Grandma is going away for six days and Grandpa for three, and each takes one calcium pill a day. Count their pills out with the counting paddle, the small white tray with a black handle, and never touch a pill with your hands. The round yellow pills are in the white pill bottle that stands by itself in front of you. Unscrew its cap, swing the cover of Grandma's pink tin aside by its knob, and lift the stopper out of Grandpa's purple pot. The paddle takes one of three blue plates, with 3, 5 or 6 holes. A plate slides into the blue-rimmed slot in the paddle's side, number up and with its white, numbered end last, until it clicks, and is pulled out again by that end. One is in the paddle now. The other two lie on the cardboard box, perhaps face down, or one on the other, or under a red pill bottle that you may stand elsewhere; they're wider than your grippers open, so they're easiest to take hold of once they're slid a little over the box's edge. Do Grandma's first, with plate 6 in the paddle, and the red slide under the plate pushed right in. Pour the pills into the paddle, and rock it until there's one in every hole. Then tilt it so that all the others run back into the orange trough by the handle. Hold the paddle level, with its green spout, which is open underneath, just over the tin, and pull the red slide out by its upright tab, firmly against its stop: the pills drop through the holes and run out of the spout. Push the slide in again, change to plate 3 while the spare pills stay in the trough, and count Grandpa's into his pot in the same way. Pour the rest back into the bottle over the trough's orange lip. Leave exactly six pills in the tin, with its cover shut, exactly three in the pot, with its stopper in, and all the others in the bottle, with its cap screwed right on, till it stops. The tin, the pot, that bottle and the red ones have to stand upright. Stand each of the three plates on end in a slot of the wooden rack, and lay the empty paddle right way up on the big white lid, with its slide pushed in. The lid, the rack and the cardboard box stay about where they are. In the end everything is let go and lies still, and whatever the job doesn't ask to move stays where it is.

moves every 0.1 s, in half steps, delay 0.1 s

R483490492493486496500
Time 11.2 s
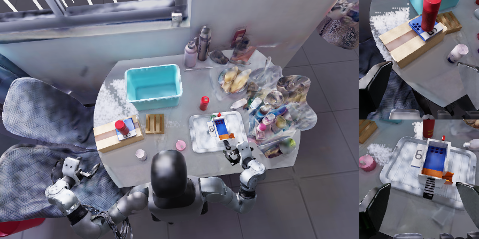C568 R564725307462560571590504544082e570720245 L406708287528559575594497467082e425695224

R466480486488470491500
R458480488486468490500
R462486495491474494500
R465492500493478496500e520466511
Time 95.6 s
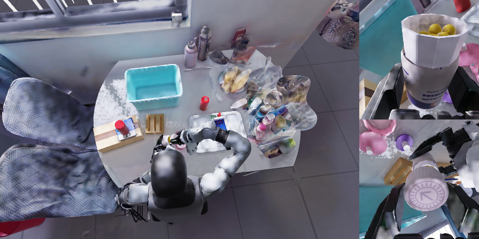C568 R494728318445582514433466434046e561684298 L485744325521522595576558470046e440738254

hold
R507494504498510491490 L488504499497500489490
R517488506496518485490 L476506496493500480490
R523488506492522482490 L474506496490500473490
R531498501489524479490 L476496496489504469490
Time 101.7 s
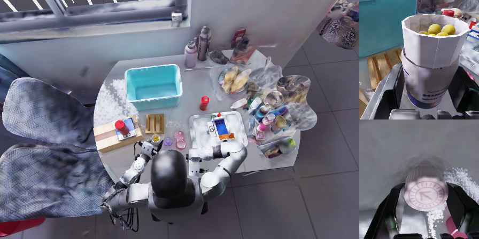C568 R520767297501600499400501504046e562700297 L475737321546522586588500452046e426725245

R503506486498496500514
R503506486
R503506486
R503504486
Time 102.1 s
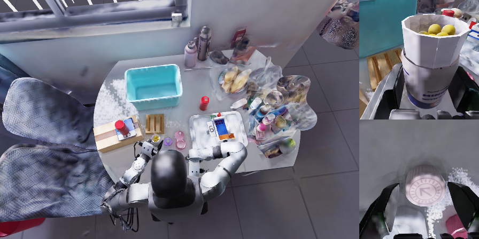C568 R520767297501600499400501503060e563700297 L475737321546522586588500452046e426725245

R503504488
R503504488
R505504489
R505504489
R505504489
R505504489
R505504489
R505504489
R502504490
R501504494
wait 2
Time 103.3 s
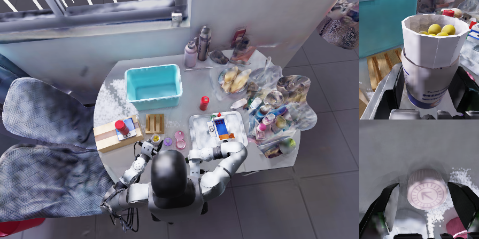C568 R520767296501600499400501502060e563700296 L475737322546522586588500452046e426725245

R502456499500500502500
R504412499500502502500
R513418499496510507500
R516456492493514511500
R523484497495518513500
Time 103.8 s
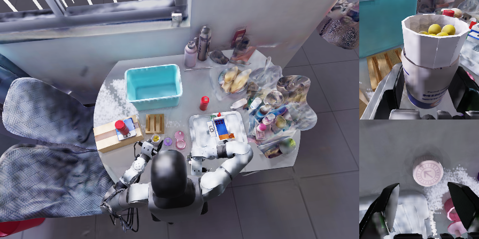C568 R523756297499600500400499506060e567692293 L475737322546522586588500452046e426725245

R520488501497516514500
R524492504497518514500
R526496504497520514500
R528496505497522514500
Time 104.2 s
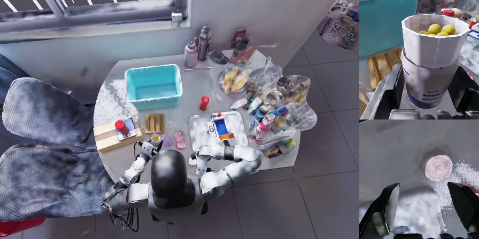C568 R528754298492600499402492518060e572687286 L475737322546522586588500452045e426725245

R524496504497518512500
R526498504497518512500
R525498506497520512500
R530498505497522512500
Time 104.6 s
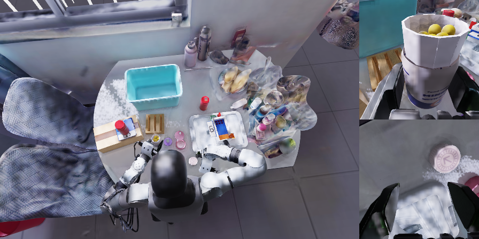C568 R533754299485599500405486528060e575684280 L475737322546522586588500452045e426725245

R528500505497520514500
R526500502497518512500
R524500504495516511500
R522500503496516509500
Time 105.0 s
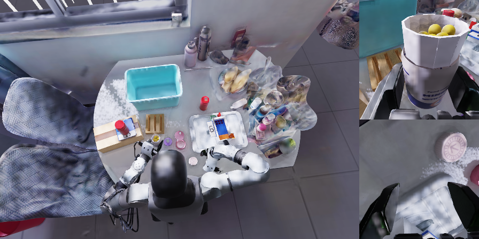C568 R537753300479598502410480538060e576681275 L475737322546522586588500452045e426725245

R520500503496516507500
R520500501498516508500
R516500500498514508500
R514500501497512505500
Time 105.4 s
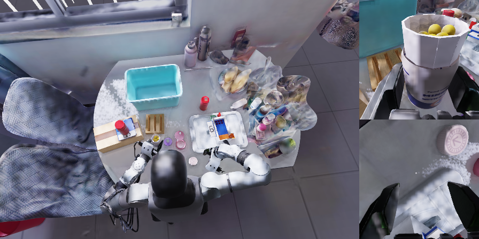C568 R540753301474597503414476545060e576679272 L475737322546522586588500452045e426725245

R514500501497510503500
R514500503497510505500
R514500501497512505500
R512500501497510503500
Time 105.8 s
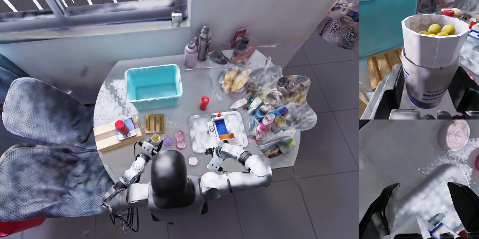C568 R542753301472596503417474548060e576679271 L475737322546522586588500452045e426725245

R512500501499510504500
R512500501499510504500
R514500501497510503500
R514500501497510503500
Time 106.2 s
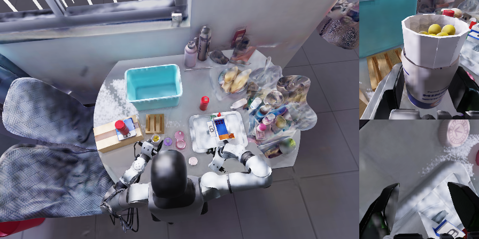C568 R544753301470595504419472552060e576678270 L475737322546522586588500452045e426725245

R512500503497510503500
R512500501499510504500
R512498503499510504500
R512498501499510504500
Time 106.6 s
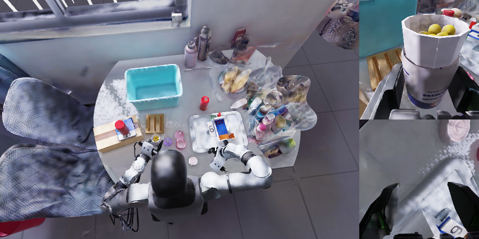C568 R545753302468595505421471554060e576678270 L475737322546522586588500452045e426725245

R514500503497510503500
R510500500497508503500
R508500502498506501500
hold
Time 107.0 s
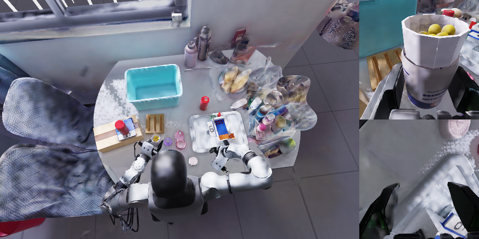C568 R547753302467594506423470557060e576678270 L475737322546522586588500452045e426725245

hold
hold
hold
R500500500e500500500
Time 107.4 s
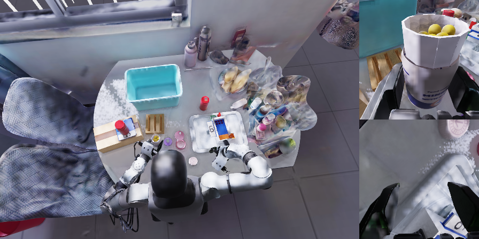C568 R547753302467594506424470557060e576678270 L475737322546522586588500452045e426725245

R493500502500502502500e500502502
R484500506501502504500e501504506
R474500512502502509500e500508510
R463498518503502513500e501510513
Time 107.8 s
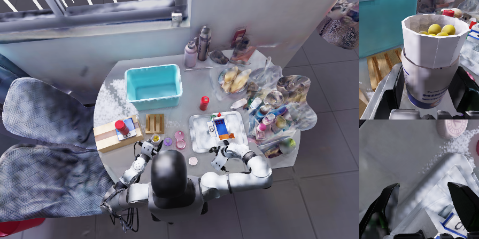C568 R546753303466594506425469559060e576678270 L475737322546522586588500452045e426725245

R454496522504502515500e502514517
R444494526506504518500e502518517
R434492525505506522500e502522517
R427486530504508526500e502528517
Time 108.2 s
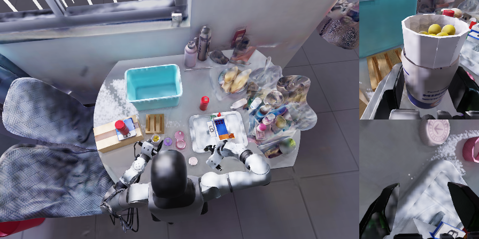C568 R538754305458590506429463560060e576681273 L475737322546522586588500452045e426725245

R420480534505512530500e502532517
R417472537507514532500e503536513
R415468537504518536500e503540511
R417462535501522537500e502542507
